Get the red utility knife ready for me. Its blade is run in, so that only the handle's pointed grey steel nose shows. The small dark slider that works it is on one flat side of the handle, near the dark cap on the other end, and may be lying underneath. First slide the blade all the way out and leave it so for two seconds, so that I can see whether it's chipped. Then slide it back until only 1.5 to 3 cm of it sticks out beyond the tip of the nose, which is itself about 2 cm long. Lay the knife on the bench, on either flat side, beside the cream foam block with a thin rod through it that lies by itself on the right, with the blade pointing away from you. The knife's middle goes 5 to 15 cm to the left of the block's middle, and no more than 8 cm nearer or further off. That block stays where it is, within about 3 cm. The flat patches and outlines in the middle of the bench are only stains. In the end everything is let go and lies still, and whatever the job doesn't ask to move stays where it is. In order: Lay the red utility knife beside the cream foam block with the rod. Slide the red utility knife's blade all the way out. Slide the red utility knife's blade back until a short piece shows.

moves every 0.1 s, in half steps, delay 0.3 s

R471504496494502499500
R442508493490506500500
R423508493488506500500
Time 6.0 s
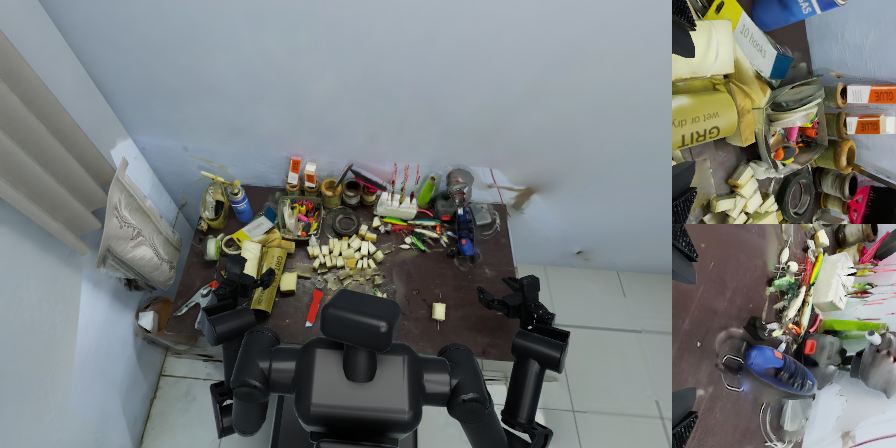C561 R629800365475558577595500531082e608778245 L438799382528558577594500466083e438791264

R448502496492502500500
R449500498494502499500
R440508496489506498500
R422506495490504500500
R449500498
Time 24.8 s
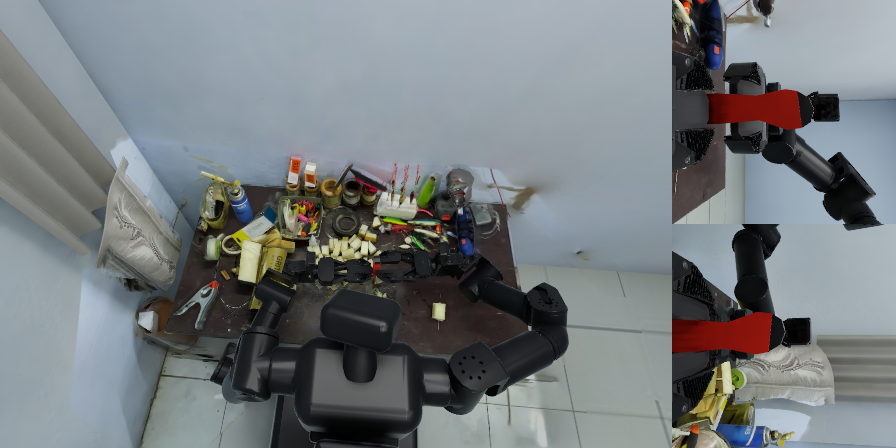C561 R532780368400501497497500600026e634738310 L531787368600499502502502400000e432792288

L500508498
L500508498
L500508498
L500508498
L500508498
L500508498
L500508498
L500508498
L500508498
L494508499497500505500
L487508498495500507500
L490514500497500505500
L496512501
R502506498 L498510500
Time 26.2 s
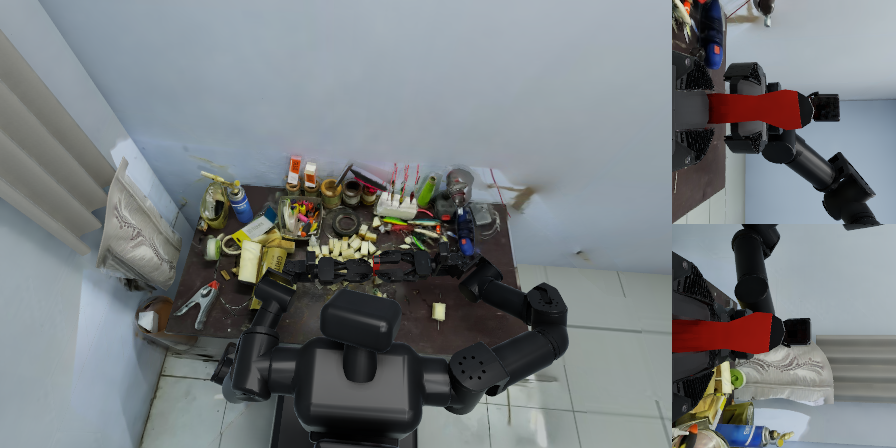C561 R532780368400500498498500600026e634737310 L530787367600501502502501400000e432792288

R502506498 L500506500
R502506498 L500504500
R502504498 L502504500
L502504500
L502504500
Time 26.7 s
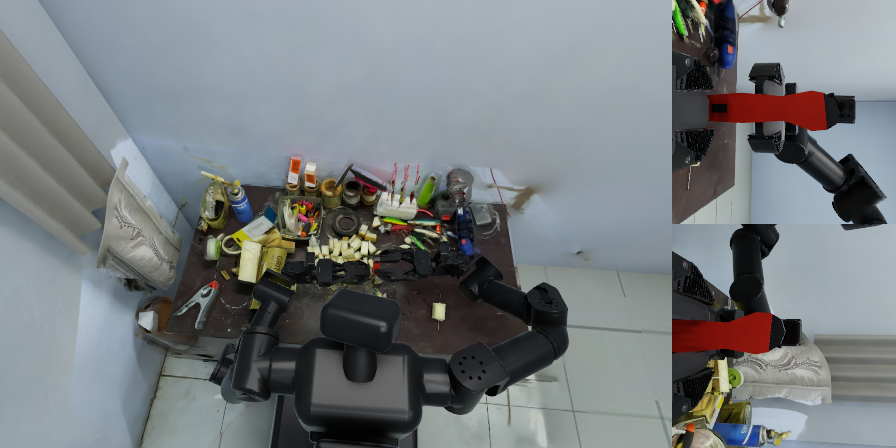C561 R532779368400500498498500600026e634737310 L529792368600503502502500400000e431792287

L500502500
L500496500e493496504
L500494500e491496504
L500492502
L500492502
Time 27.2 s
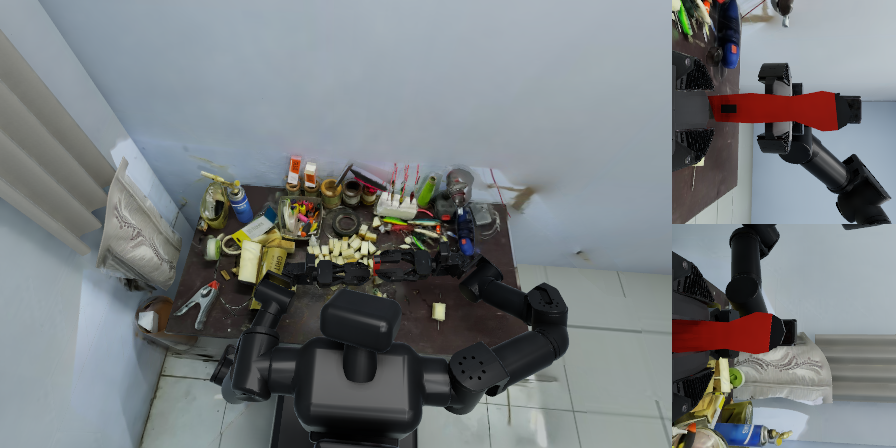C561 R532779368400500498498500600026e634737309 L530794367600502502502500400000e432792287

L498492502
L498492502
L498492502
L498492502
L498494502
L498494502
L500496502
hold
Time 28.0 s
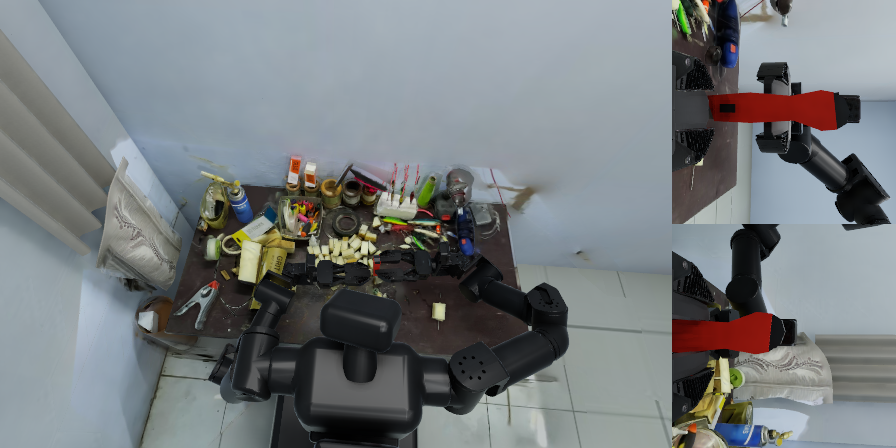C561 R532779368400500498498500600026e634737309 L530794367600502502502500400000e431792288

hold
L504498499
L506498501
L508498500
L510500500
L508500500
L504502499
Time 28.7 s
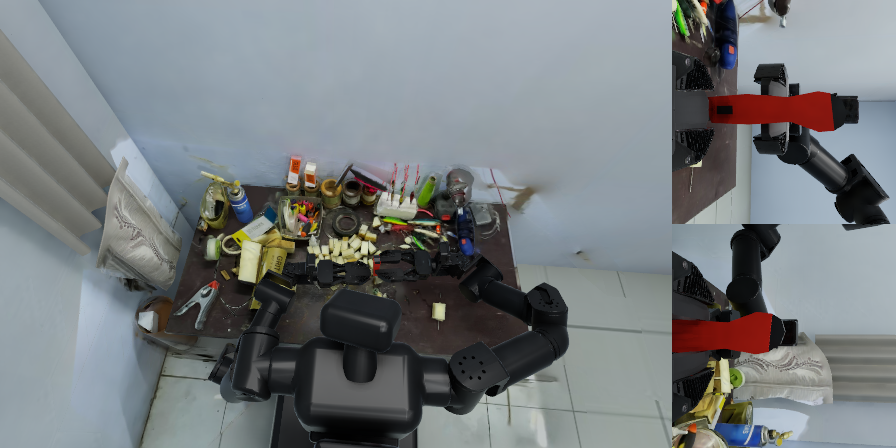C561 R532779368400500498498500600026e634737309 L530793368600502502502501400000e431792288

hold
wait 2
L506502499
L508500500
L508500500
L506496501
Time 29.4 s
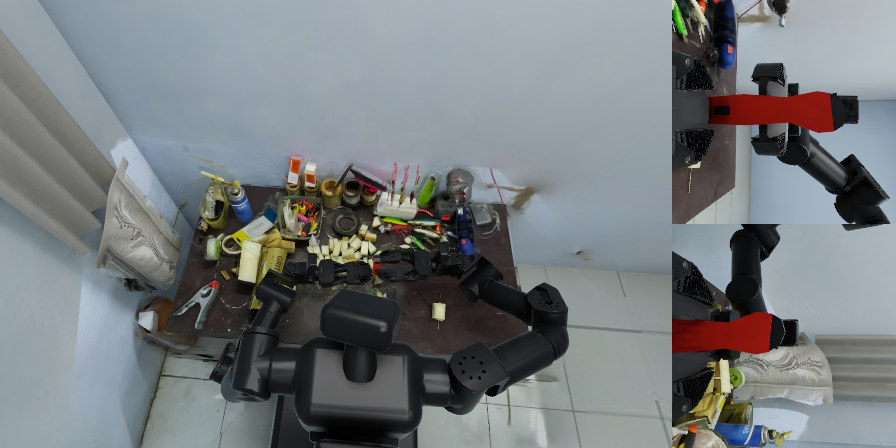C561 R532779368400500498498500600026e634737309 L531793368600502502502501400000e431792288

L506490499
L504476499
L504464497
L502456498
R498504498 L502446498
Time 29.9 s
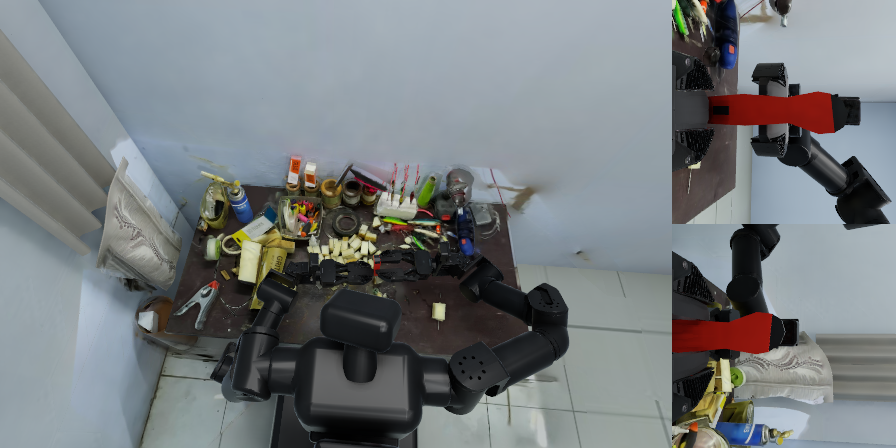C561 R533780368400500498498500600026e634737309 L532793368600503502502500400000e432792289

R498504498 L504442497
R498504498 L504442497
R497506496 L504440497503502495500
R497508496 L501438496503502495500
R497508495 L503454493505502495500
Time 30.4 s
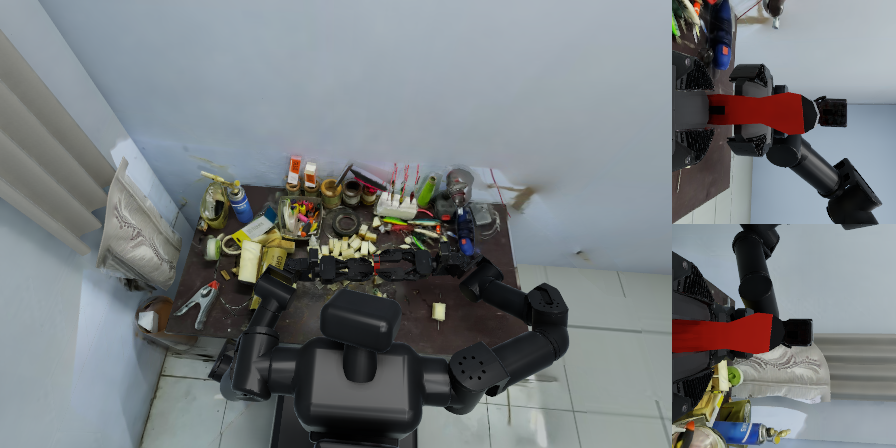C561 R533779369400500498498500600026e634737309 L532786368600504503503499400000e430791290

R497510495 L501470494505502495500
R495510495 L501480494
R495510495 L501480494
R497510495 L500500500500500500500
R497510495
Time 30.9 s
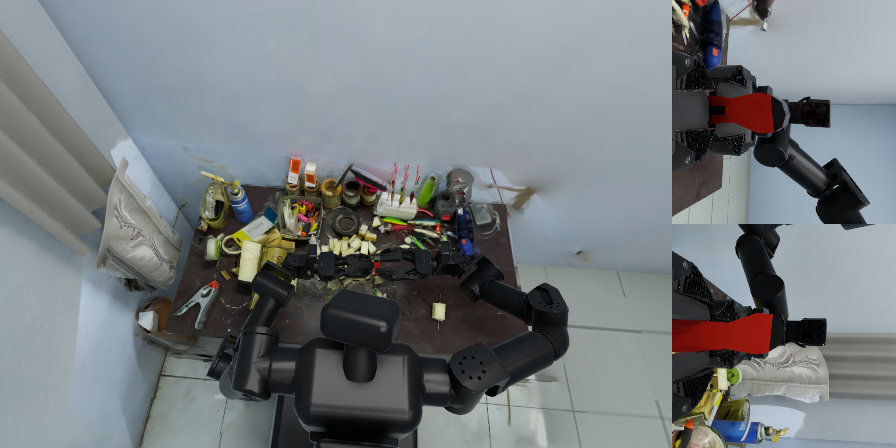C561 R533778369400499498498499600026e634737309 L531779369600503503503499400000e429791291

R497508495
R497506496 L500496500
R497506496 L500496500
R497506496 L500496500
R497506496 L500496500
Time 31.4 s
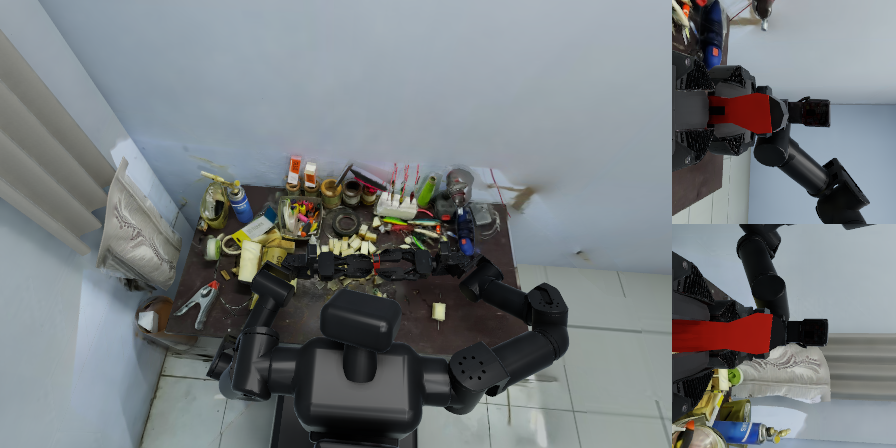C561 R533779369400500498498500600026e634737309 L531780369600504503503499400000e429791291

R497506496 L500496500
R499506496 L502494500
R499506496 L502494500
R499506494 L502494500
R497504495 L500494500
R497504495 L491502496
R499504494 L480510494
R508518490508492490490 L462512495
R518526486519482482490 L446512497
R523522493524480479490 L436510499
R524518495525482481490 L434506499
R523518493525480481490 L433506499
R521520492525480481490 L433506499
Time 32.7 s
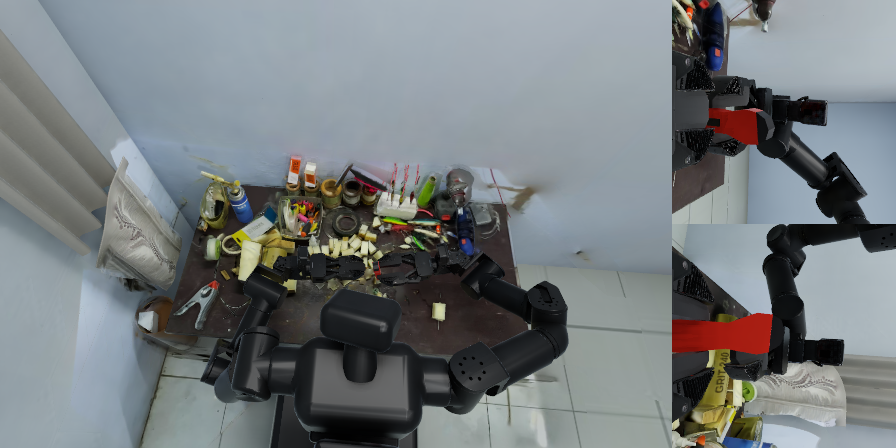C561 R534784365401510488488493599026e634737311 L523780367600502503503500400000e425790288

R521516494525480481490 L433506501
R521518494523480481490 L433506501
R519518494523480481490 L459506500
R521518492525480481490 L486508501e503502493
R521516492525480481490 L498506498e507504496
